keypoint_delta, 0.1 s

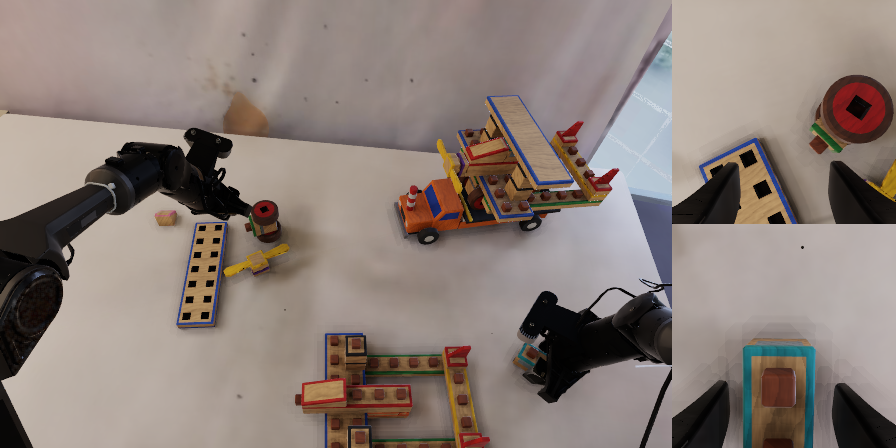R 330 711 265, -20 97 16, 62 0 78, 54. L -204 608 514, 14 88 46, 91 6 -40, 49. Camera 733, 0 79 61, 100 0 0

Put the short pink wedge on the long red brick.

R500500500503500504497500497 L464515507495498513480499498
